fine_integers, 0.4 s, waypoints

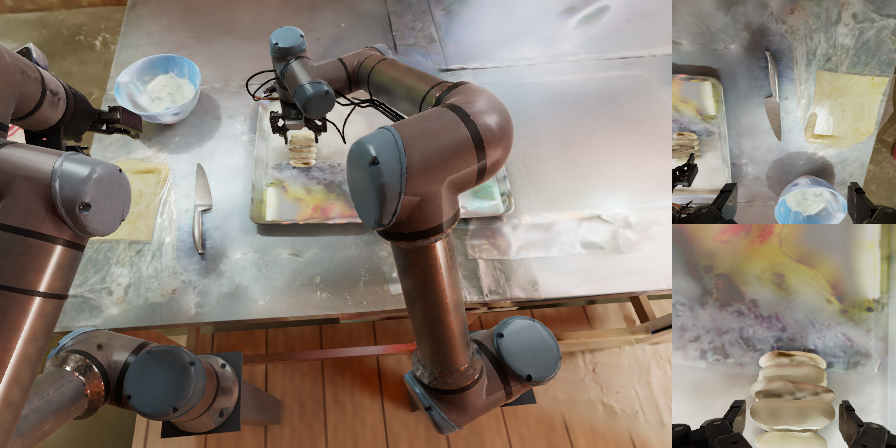R 612 66 68, 0 0 -100, 6 100 0, 76. L 373 371 405, 46 2 -89, 1 100 3, 87. Camera -108 19 927, 47 -3 -88, -8 -100 -1
61233,6613,6810,922,31386,-77,7646,37333,37065,40496,267,26679,365,8733

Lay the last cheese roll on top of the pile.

61168,2002,10978,2777,31251,-108,7762,37334,37065,40495,268,26679,365,8749
